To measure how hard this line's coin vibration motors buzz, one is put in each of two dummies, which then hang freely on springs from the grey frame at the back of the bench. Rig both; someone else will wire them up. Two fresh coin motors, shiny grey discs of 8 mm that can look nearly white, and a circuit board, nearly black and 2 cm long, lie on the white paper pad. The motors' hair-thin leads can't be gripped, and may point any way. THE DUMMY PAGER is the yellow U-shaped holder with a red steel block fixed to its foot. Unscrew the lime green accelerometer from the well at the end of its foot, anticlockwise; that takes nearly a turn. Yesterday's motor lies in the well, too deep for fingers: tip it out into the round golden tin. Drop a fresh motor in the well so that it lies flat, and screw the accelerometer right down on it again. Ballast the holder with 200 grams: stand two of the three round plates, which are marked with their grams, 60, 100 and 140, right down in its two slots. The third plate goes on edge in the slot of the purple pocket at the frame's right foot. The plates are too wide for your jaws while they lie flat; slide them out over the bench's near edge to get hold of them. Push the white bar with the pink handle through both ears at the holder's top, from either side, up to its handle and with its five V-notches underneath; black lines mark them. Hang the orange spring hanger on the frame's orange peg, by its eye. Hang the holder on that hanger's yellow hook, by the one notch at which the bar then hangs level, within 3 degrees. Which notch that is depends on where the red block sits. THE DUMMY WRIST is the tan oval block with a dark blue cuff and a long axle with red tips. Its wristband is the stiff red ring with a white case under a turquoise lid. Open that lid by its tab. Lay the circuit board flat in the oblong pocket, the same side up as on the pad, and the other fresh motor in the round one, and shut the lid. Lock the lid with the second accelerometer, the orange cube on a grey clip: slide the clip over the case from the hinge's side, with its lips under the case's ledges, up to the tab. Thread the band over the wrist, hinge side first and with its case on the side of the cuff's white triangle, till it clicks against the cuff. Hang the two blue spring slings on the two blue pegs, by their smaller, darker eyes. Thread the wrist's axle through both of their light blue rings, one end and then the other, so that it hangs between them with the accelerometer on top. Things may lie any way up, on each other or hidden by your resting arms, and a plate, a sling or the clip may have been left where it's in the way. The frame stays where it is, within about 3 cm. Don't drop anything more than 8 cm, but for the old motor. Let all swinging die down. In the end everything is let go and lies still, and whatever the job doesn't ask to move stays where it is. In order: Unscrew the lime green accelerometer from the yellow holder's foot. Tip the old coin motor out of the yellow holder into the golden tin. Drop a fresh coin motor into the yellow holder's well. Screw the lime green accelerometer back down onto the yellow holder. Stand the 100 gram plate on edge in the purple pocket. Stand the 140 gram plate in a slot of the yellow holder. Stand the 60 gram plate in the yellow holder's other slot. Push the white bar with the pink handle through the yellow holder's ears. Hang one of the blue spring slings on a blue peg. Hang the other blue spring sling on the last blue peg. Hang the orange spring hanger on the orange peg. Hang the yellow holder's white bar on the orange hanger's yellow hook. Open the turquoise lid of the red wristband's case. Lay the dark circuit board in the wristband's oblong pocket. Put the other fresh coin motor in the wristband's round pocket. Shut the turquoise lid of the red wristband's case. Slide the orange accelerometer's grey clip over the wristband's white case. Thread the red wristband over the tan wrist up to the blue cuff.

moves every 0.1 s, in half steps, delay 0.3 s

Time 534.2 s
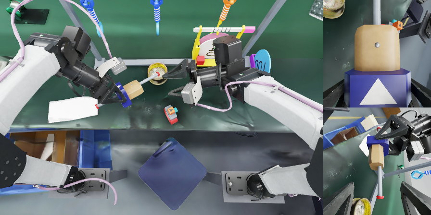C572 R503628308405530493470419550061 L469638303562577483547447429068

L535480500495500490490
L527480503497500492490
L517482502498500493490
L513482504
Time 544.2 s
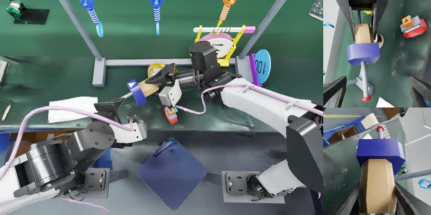C572 R488633308405531493469419549040 L476628286535559573523570433083

L515468546521490486500
L512474541515492487500
L508480527511494488500
L505482518508496488500
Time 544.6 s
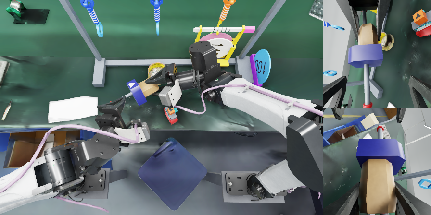C572 R488633308405531493469419549040 L477630290532547582523580445083

L508480512507496490500
L505484510505496491500
L505484510505496491500
L502484510505496491500
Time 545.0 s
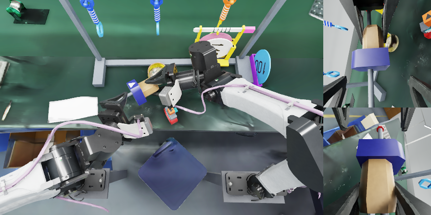C572 R488633308405531493469419549040 L478629293531544584524582448083

L502486510504496493500
L499490507503496494500
L499494504
L499496501
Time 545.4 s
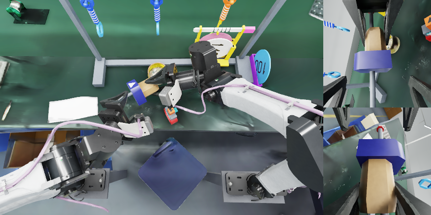C572 R488633308405531493469419549040 L478628293532543585526582449083

hold
hold
hold
hold
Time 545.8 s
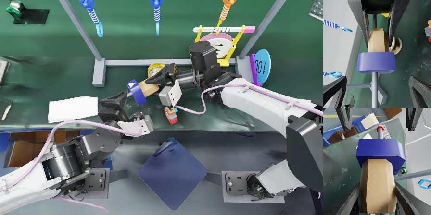C572 R488633308405531493469419549040 L478628294532541585528582450083

L500502506
L500504508501498501500
L502506513
L505506515
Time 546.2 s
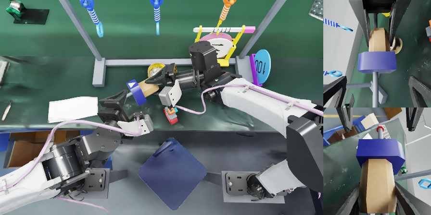C572 R488633308405531493469419549040 L478627294531541586529582450083

L505508518
L509510519
L515512516
L516512515500506503500
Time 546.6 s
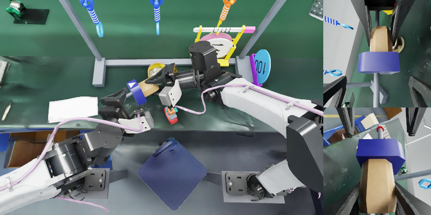C572 R488633308405531493469419549040 L478628297529541587530582451083

L516512512500506503500
L516510512500506503500
L512506508500508500500
L513504509500508500500
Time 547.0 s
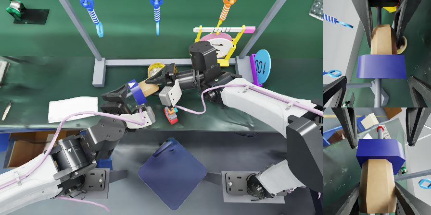C572 R488633308405531493469419549040 L478630300527541587531582452083

L513504509500508500500
L513508507500508503500
L514508505500508503500
L514504505501506501500
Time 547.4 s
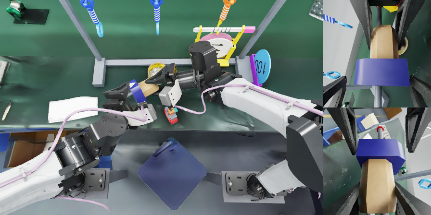C572 R488633308405531493469419549040 L479630302527541587531582452083

L510504504500506500500
L509504502500506500500
L508502500500506500500
L508502497500506503500
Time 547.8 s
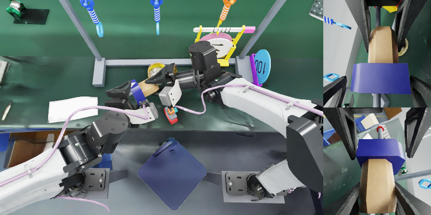C572 R488633308405531493469419549040 L480631303527541587530582452083

L508504497500506503500
L507504495499506504500
L507506495499506501500
L506504497
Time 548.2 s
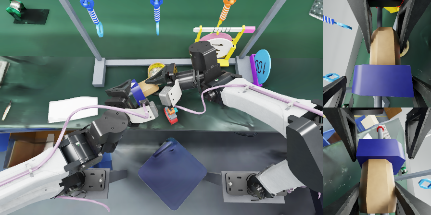C572 R488633308405531493469419549040 L480631304528540587531582453083

L503504497
hold
L500502500499500501460
L500502500500500500460
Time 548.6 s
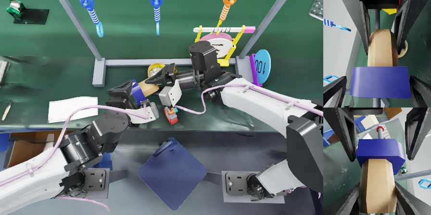C572 R488633308405531493469419549040 L481631303529540587530582452083

L500500500500500500460
L499500501500500500460
L500500500500500500460
L500500500500500500460
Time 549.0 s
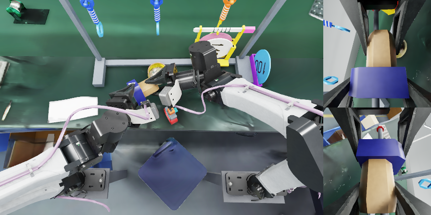C572 R488633308405531493469419549040 L481632303530541586529582451060

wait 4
R500502500500500500518
R500502500500500500518
R500502500499500501517
R501508496 L499492501
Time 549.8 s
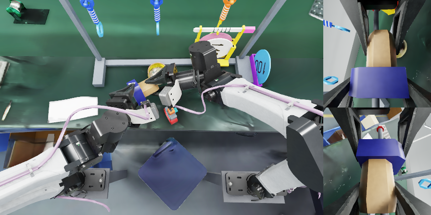C572 R488633308405531493469419549040 L481632303530541586529582451060

R501508496 L499492501
R501508496 L499492501
R503508497 L499494501
R501508496 L499494501
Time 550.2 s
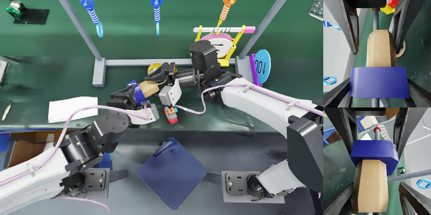C572 R488632308405531493470418548057 L481633303530542586528582450060

R501508496 L499494501
R501508496 L499494501
R503508497 L499494501
R501508496 L499494501
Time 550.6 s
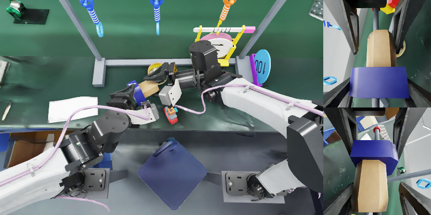C572 R488632308405530493470418549057 L481633303530542586528582450060

R501508496 L500494500
R501510499 L501494501
R503510500 L501494501
R503510500 L501494501
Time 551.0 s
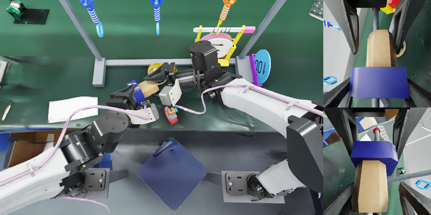C572 R488632308405529493471417548057 L481633303530542586528582451060

R501510499 L501494501
R501508499 L501494501
R500508500 L501494501
R501506501 L501494501
R500504503 L501496501
R500504503 L501494501
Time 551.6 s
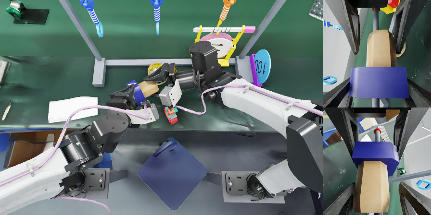C572 R488632308405530492470418549057 L481633303530542586528582450060

L501496501
L501496501
L499496501
R509494502503502500500 L500496503
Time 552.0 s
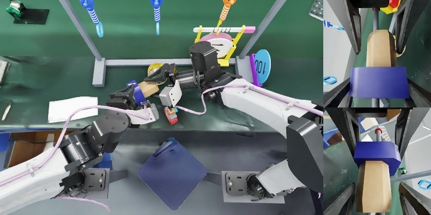C572 R488632307405530492470418549057 L481633303530542586528582450060

R517488505 L501496501
R538476505504502501500
R558464504509502502500
R572456501507500501500
R576458494
R566472484490500491532 L490506505500502500490
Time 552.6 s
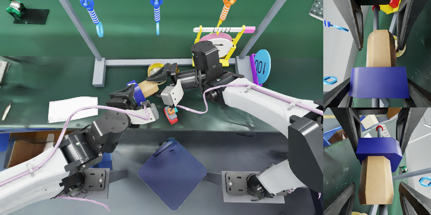C572 R491632309405531494470419551057 L481632303530541586528582451060

R557480479477504481532 L478514507501504501490
R540474469462510465517 L457528512502510504490
R534470466453516451500 L445544510500518508490
R536484457446522437500 L442544507502526510490
